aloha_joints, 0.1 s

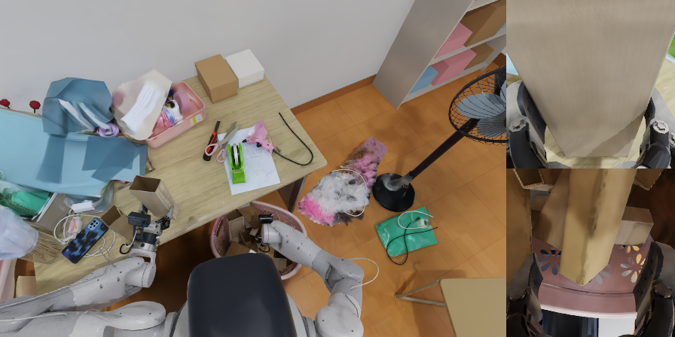R joints -53 -62 13 -78 -19 46 55, 362 -91 495, 7 8 -99, 7 -99 -8, 87. L joints 70 2 -17 -132 7 36 48, 400 326 898, 99 -11 1, -11 -99 -4, 98. Camera 48 -29 1874, 47 1 -89, 3 -100 0
[1.214, 0.038, -0.291, -2.307, 0.117, 0.635, 0.842, 0.77, -0.923, -1.087, 0.226, -1.367, -0.324, 0.797, 0.964, 0.69]

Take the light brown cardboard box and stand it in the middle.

[1.225, 0.002, -0.276, -2.302, 0.060, 0.668, 0.905, 0.73, -0.930, -1.173, 0.219, -1.229, -0.328, 0.789, 0.948, 0.71]
